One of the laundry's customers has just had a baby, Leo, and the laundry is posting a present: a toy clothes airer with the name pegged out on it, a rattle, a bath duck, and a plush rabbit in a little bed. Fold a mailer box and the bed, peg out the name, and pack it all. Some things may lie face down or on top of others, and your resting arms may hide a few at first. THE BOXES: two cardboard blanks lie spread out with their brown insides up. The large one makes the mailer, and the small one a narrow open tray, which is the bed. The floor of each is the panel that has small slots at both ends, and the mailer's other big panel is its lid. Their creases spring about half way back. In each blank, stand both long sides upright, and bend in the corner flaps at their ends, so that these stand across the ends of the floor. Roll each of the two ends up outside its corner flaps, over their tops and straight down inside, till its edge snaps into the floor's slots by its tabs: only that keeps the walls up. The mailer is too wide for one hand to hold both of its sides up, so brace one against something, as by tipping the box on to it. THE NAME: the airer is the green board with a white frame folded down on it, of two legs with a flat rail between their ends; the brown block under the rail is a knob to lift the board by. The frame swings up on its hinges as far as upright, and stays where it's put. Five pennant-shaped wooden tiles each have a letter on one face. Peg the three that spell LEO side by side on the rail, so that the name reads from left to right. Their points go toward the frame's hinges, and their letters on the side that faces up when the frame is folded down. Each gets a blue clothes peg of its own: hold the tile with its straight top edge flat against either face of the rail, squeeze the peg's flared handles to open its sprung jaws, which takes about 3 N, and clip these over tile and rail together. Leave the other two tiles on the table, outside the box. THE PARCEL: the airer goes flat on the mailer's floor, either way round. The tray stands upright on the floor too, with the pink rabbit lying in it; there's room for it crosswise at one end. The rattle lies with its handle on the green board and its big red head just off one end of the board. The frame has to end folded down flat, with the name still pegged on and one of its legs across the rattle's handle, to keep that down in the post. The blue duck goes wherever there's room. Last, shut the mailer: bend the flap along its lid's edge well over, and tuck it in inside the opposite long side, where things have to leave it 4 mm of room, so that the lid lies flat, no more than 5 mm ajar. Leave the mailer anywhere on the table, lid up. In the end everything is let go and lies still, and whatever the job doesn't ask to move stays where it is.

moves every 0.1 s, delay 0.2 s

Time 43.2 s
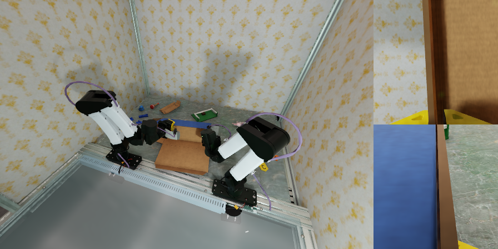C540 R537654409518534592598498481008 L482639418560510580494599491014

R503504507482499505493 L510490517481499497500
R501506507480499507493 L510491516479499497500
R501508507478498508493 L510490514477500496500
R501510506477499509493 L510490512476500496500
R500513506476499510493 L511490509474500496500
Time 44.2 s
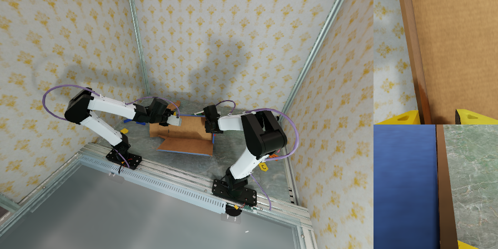C540 R543651421519570569598493480008 L482638432551552569484584449022

R498518492470498514493 L506483511459478479500
R492522486468495514493 L506475517459471474500
R489526480466493515493 L508473518465471474500
R489526478465493515493 L510475517471472476500
R489525476466493515493 L512477515476475478500
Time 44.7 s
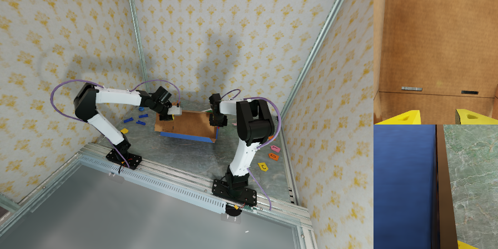C540 R549651427518586547597493475008 L479640436543577547505550414022

R488524475466494516493 L513476518478475479500
R487524472467494516493 L512476521481474480500
R487524471467494516493 L513476524482473481500
R486524470468495516493 L513478524483473482500
R485524469469496516493 L512478525483473483500
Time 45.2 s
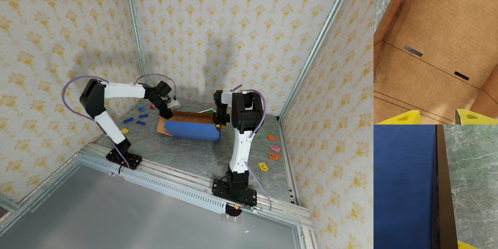C540 R554655428514596522597492477008 L476642438539586533533520408022

R484523468470496515493 L512480525485473484500
R484522466470496515493 L511481525485473486500
R483520467472496514493 L511483525486473487500
R483518468473497513493 L511484526486472487500
R481514467477497512493 L508489528483467489478
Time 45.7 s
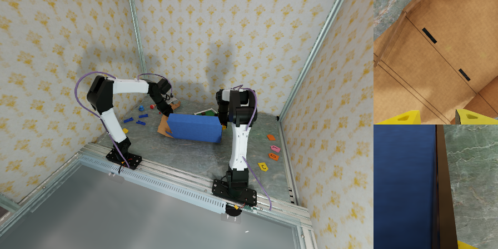C540 R556661428506600499598494479008 L473644442535592519562493422022

R481510468480497511493 L506493531479463490478
R481507468483498511493 L506497532478463492494
R481506470484498511493 L506499530479464494500
R481511472485499511493 L508499526483471495500
R481516473486499511493 L510498524486477496500
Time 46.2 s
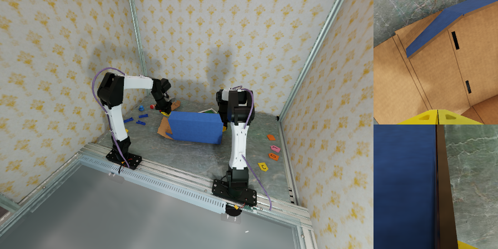C540 R556664427505599489598493481008 L470649448531595504586474455000

R483519475487499510493 L511493521493484495500
R484520477488499509493 L512489519499489494500
R484523477489500508493 L512486517502492493500
R485526478489500508493 L513485519504493493500
R485522479490500508493 L512489520505494493500
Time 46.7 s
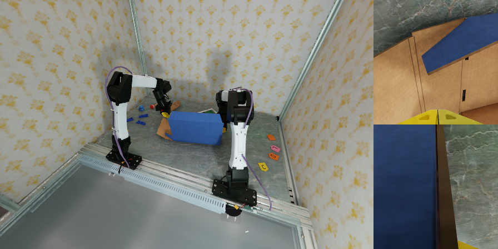C540 R555666426503599485598495482008 L469653450528595491593470477000

R486518481491500507493 L512494521506494494500
R487515481492500507493 L511500519506495494500
R488515481492500506493 L511504519506496495500
R488514482492500506493 L510509517505496495500
R488513482492500506493 L509513515504497496500
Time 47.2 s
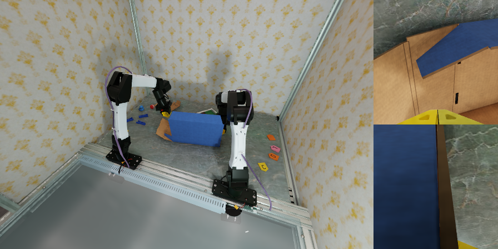C540 R554668425500599484598497482008 L470653450530595491593469480000

R490510484492500505493 L509510514504497496500
R493507488494500504493 L509505515505497496500
R495505491495500503493 L509501515505497495500
R495504491495500502493 L508500514505497496500
R496504491495500502493 L508500513504497496500
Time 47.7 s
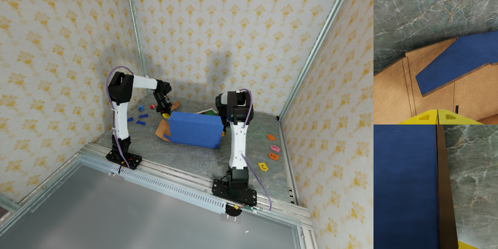C540 R553670422498598481598499481008 L470656451530595491593469480000

R497504492496500502493 L508499513504497496500
R497503493496500501493 L507500512504497496500
R498502494497500501493 L505500509503498497500
R498501496 L503500506
R499500498 L501500503
